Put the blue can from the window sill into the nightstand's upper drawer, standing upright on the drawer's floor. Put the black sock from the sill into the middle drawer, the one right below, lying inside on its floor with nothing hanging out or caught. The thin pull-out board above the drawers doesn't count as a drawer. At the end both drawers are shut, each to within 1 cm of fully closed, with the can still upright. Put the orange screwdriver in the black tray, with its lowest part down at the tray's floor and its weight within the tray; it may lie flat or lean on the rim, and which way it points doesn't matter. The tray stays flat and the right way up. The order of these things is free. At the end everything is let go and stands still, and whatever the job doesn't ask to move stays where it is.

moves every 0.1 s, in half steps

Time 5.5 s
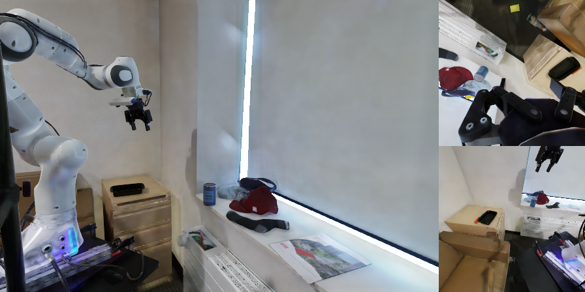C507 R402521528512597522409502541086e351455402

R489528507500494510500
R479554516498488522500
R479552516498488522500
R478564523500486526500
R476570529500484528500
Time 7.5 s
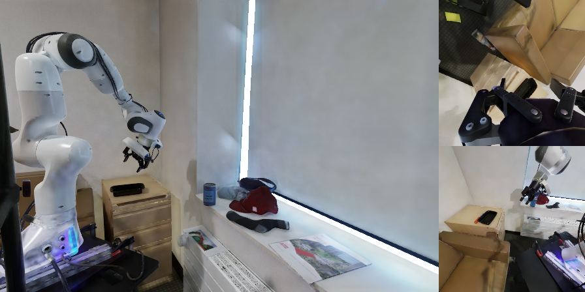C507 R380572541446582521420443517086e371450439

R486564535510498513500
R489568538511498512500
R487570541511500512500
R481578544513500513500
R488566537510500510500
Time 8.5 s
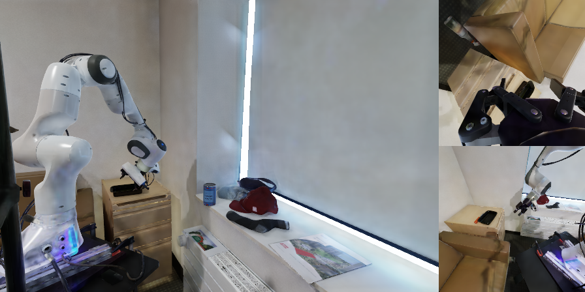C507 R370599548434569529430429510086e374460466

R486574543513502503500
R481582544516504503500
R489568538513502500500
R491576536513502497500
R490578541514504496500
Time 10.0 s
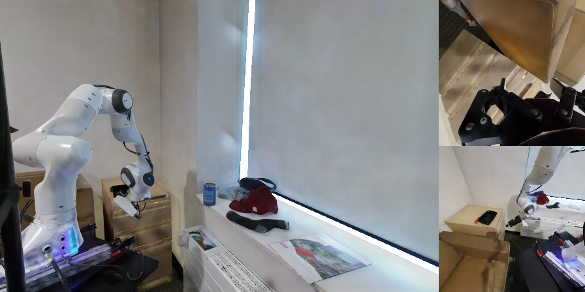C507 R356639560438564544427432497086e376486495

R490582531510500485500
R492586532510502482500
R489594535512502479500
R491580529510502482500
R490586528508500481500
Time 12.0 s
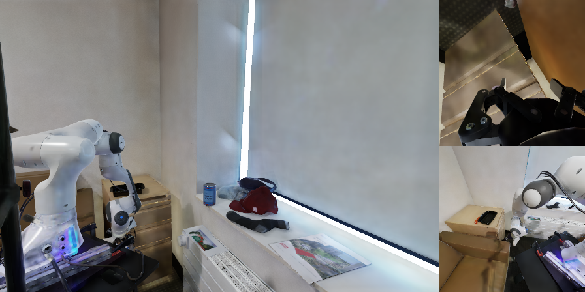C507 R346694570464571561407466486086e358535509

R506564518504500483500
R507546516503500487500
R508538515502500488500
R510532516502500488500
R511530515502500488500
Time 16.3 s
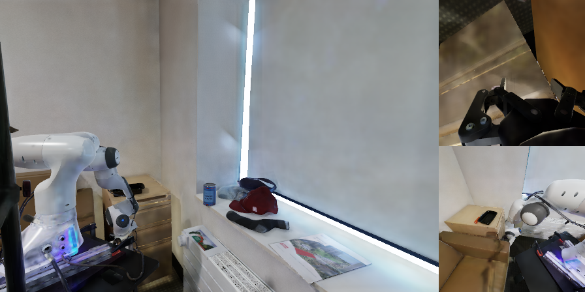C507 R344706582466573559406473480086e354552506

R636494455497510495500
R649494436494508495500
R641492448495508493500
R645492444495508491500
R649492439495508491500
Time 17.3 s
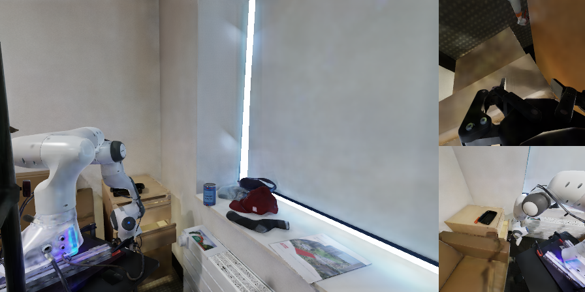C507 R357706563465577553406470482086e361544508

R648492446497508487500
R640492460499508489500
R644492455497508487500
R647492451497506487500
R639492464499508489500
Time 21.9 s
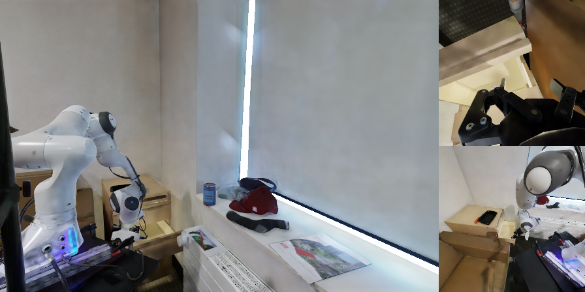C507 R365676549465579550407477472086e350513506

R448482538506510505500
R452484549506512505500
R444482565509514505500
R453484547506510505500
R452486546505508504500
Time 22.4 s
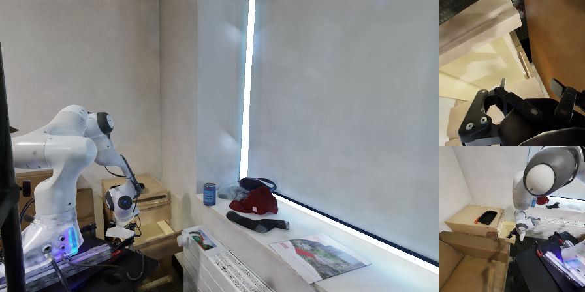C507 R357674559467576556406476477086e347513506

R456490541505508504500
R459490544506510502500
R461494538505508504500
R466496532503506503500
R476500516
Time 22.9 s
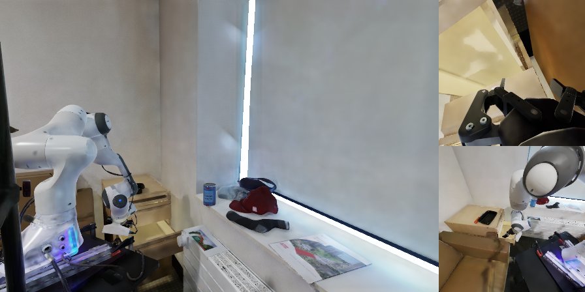C507 R350672568469574560405476481086e344514505

R481502513502504501500
R484504510
R484504510502504501500
R481504510
R481502510
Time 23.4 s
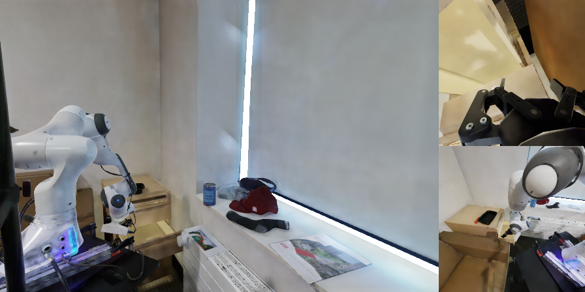C507 R348672571470573562405475483086e343514505

R481502510502502501500
R485502508
R487502503
R491504498
R494504495
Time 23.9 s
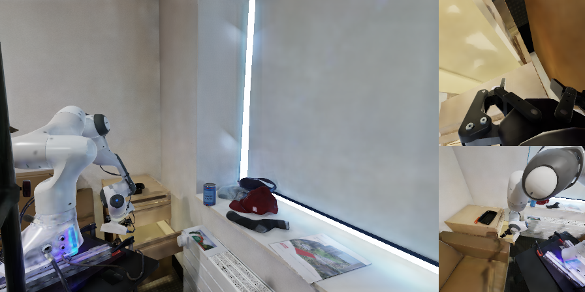C507 R347672573471572563405475484086e343515505

R494504495
R494502495
R495502496
hold
hold
hold
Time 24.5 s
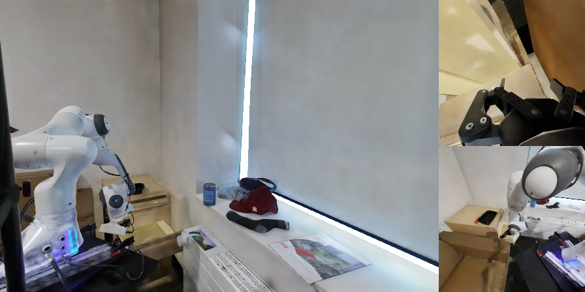C507 R346672572470572562405475484086e343515505

hold
hold
hold
hold
hold
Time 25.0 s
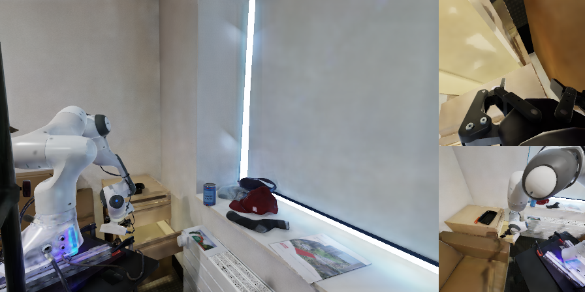C507 R346672572470572563405475484086e344515505

hold
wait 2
R492498509
R485498521
R480498530
R476500535
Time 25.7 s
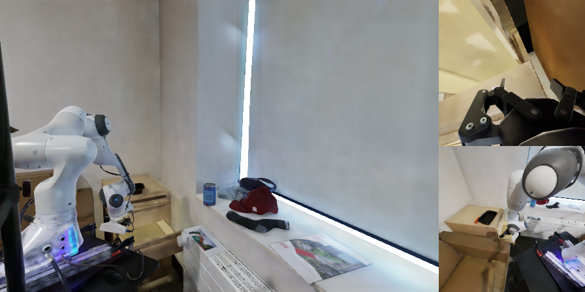C507 R344672575470572563405475483086e343515505

R476504535
R479508532
R488510524
R496512515
R517512517
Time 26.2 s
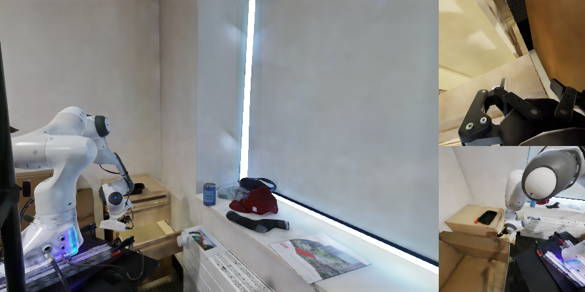C507 R342671580471571563404476483086e343516505

R535508524
R554504535
R566502542
R565502541
R572500544499506502500
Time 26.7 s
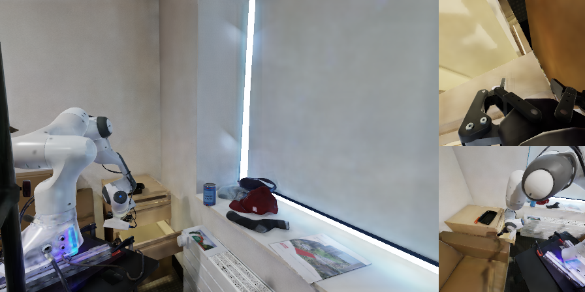C507 R344671582467572561405475479086e345517506

R577500535500510500500
R582500529500512500500
R594500513498514499500e540502508
R605500499498514499500e545496509
R621500476496514499500
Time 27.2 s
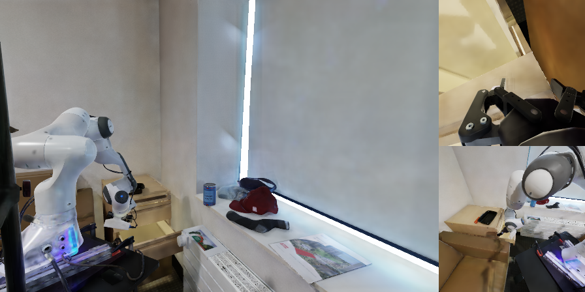C507 R344671582466572560406473479086e347517506

R635500456494514498500
R648500438493516496500
R640500450494516495500
R643498447495516493500
R647498445494514492500
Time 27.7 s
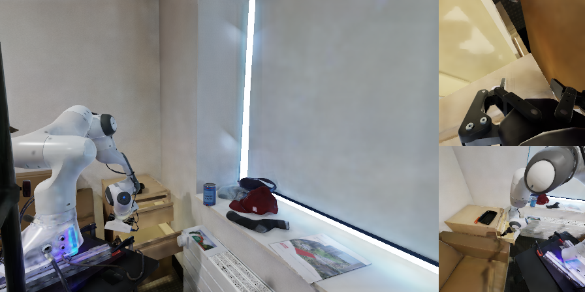C507 R350671572466574558406471482086e351514506

R637498460496514492500
R642498454496514492500
R646498449496514492500
R637498463498512490500
R640498460498512490500
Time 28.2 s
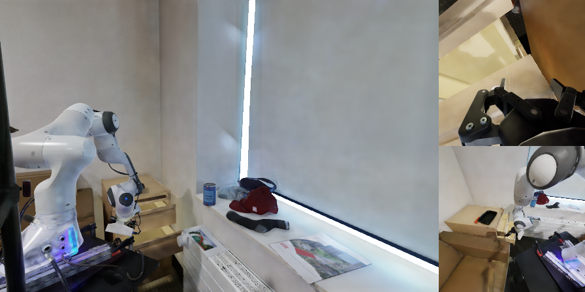C507 R356672563466576556406470483086e354511506

R632498472498514490500
R632498472499514492500
R633498475499514492500
R631498476499514492500
R629498479499514492500
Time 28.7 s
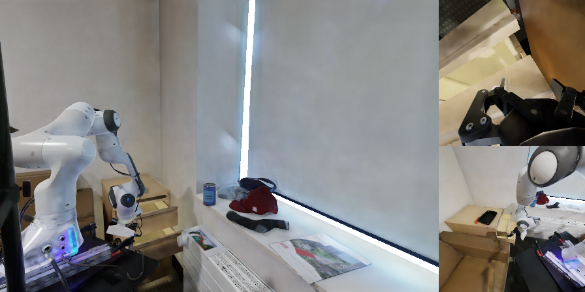C507 R361672556466577554406470484086e356509506

R624498488499514492500
R621498491500514490500
R620498496500514490500
R619498497500514490500
R620498496500514490500
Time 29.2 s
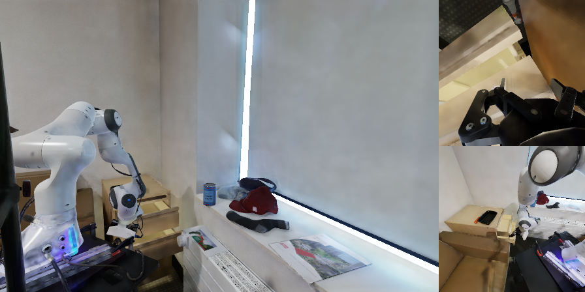C507 R363672552467578553406470485086e357509506

R620498496502514491500
R618498499502514491500
R614498504502514491500
R612498509502514491500
R609498513502512491500
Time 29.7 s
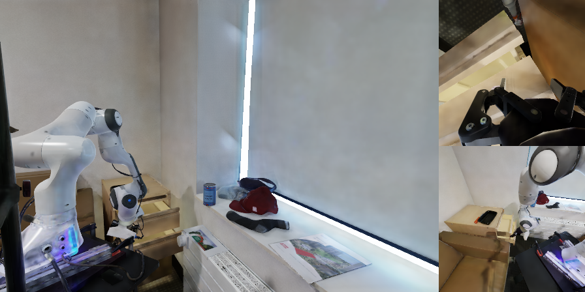C507 R365672550466578552406470485086e358508506

R608498514502512491500
R608498514502514491500
R608498514502514491500
R608498514503514490500
R607498516503514490500
R579498508503510490500
R548498501503506490500
R521500497502504491500
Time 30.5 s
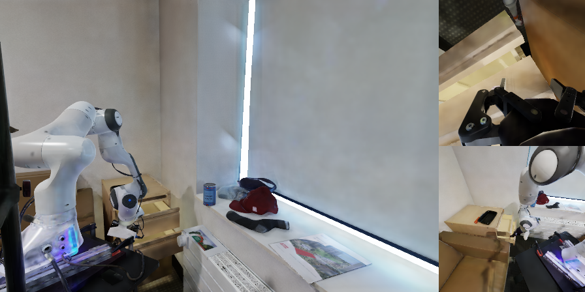C507 R365672550467578553406471484086e358508506

R497500479502498491500
R474500463502490494500
R479496454500484497500
R487492453500482500500
R508476460502488501500e484482492
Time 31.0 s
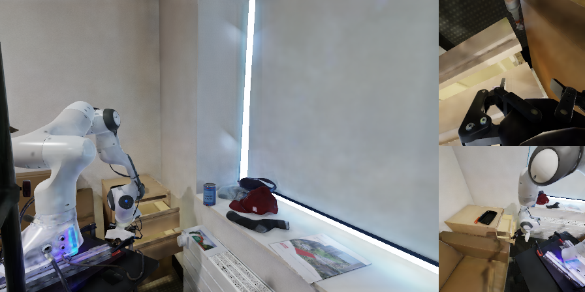C507 R363673546467580551406475478086e356507505

R525462464502492504500e489470488
R530418476502494504500
R526376488501496506500
R530342499498498506500
R537324502495502506500
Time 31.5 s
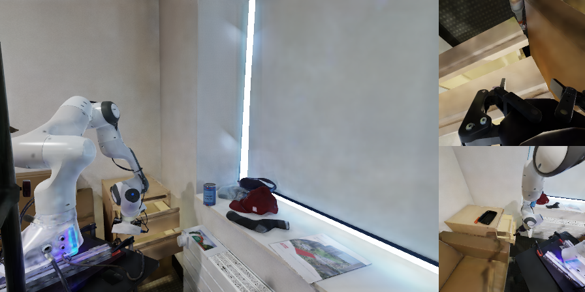C507 R372661545467580550406477475086e357499502

R526360493493502505500
R540372489490504502500
R555384483484506500500
R578386484480508499500
R591380490480508496500
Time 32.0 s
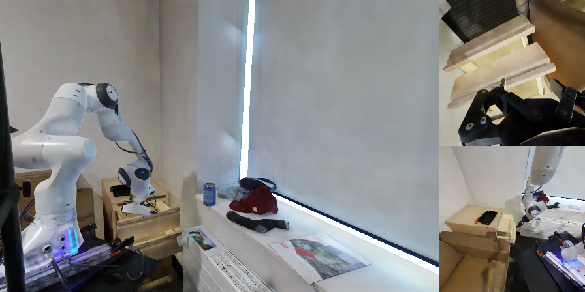C507 R386641547471585545405480477086e360482493

R594376493481510497500
R594376493481510497500
R594380490480510499500
R593382488480510499500
R593386491478512498500
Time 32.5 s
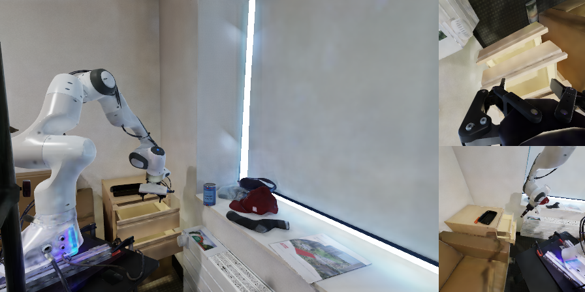C507 R408620549479591536403484482086e365470482

R593388494480512496500
R593394497480512496500
R594402500478512498500
R579422498479510501500e515482476
R568438496480510502500e515492489
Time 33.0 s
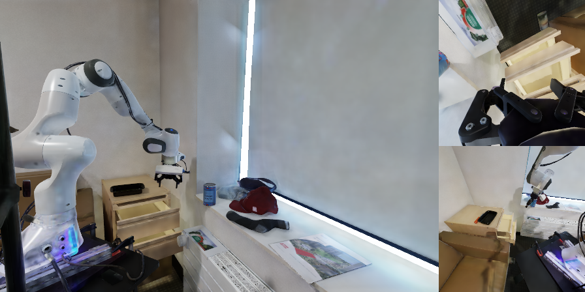C507 R431601551489595528401491489086e369465475

R559452494481508505500
R535470490484506507500
R540474489482506506500
R551480488481508505500
R566478490477508502500
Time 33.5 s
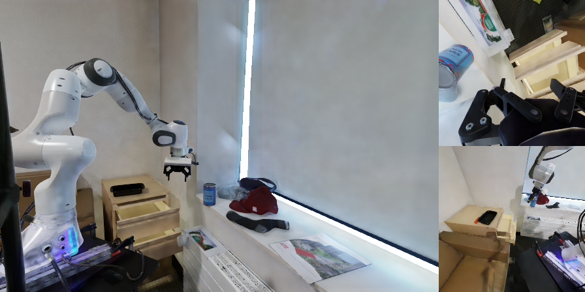C507 R444592553492597524401494491086e371465475

R551488488479508503500
R556492489479508503500
R560496490476508504500
R573494490475508502500
R559498489477508502500
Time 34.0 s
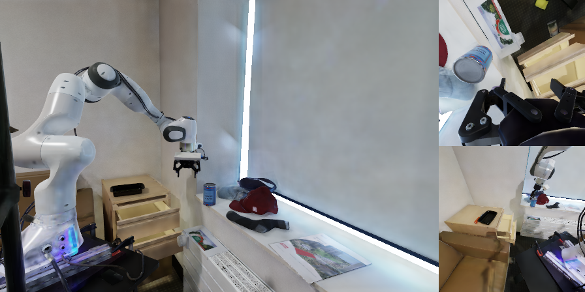C507 R457588554495598518400496494086e374469480

R563500490477508502500e529540537
R567502491477508502500e535544539
R576500493476508501500
R558504493479508503500
R558508493479508503500
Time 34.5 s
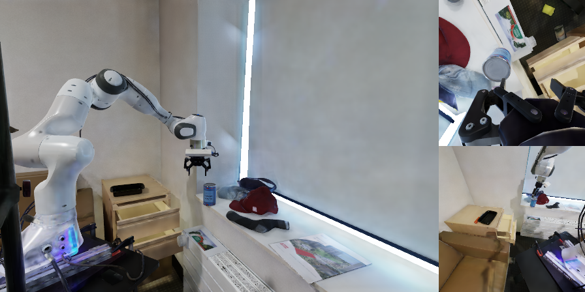C507 R472585555499599513400499495086e380475485

R554512495479508503500
R554514495479508503500
R548514493479510503500
R540514492481510505500
R529512490481508505500
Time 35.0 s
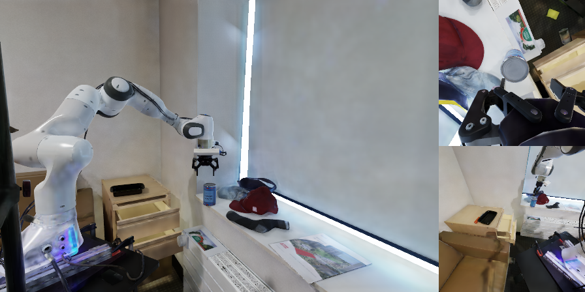C507 R483585556501600508400501497086e386482489

R520510491483508504500
R513510490483508504500
R509510489485508506500
R506510487485508506500
R507508485485508506500
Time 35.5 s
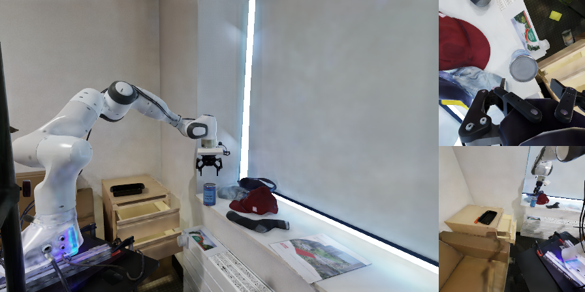C507 R488586557502600506400502497086e389486491

R506508484485508506500
R500508484485508506500
R494508485486508507500
R487508484486508507500
R486508483486508507500
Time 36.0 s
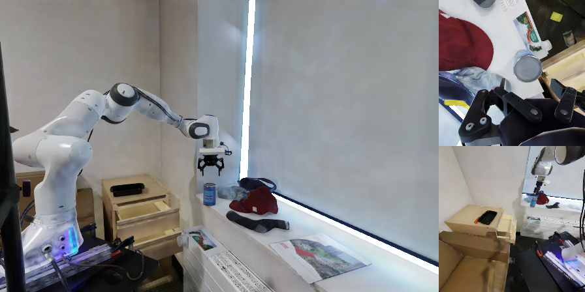C507 R490586557503600505400503497086e390488492

R486508483488506508500
R484508482489506507500
R489506485491506505500
R490506490493506505500
R494504495
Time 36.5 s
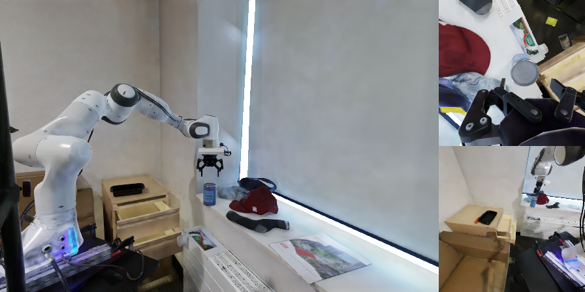C507 R489587555500600500400500500086e391489492

hold
hold
hold
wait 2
R499528504
R498552509
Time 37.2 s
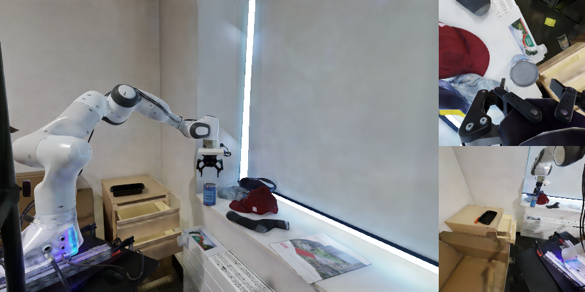C507 R488588555499600499400499501086e391490492

R501554508
R506560508
R511556512504500495500
R513552513505500494500
R511544515507500495500
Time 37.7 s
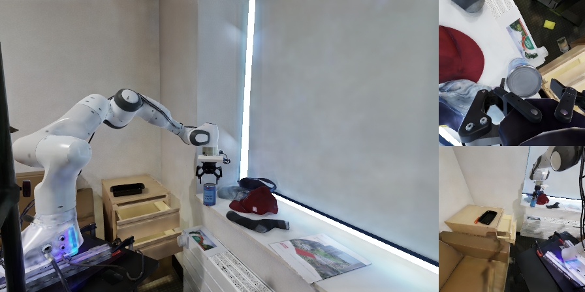C507 R487598554498600497400498500086e393494494

R511538515507500495500
R510532513508500496500
R510528513508500496500
R510526513508500496500
R510524513508500496500
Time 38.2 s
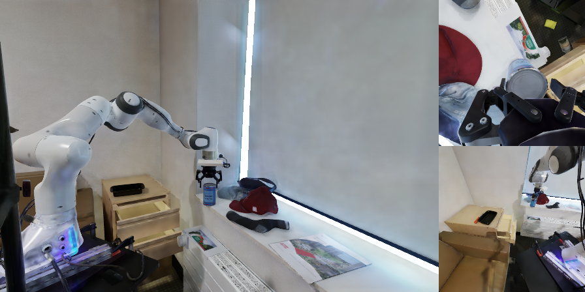C507 R487604554498600497400498501086e393496496

R510522513508500496500
R510520513508500496500
R511514512508498496500
R511510512508498496500
R511506512508498496500
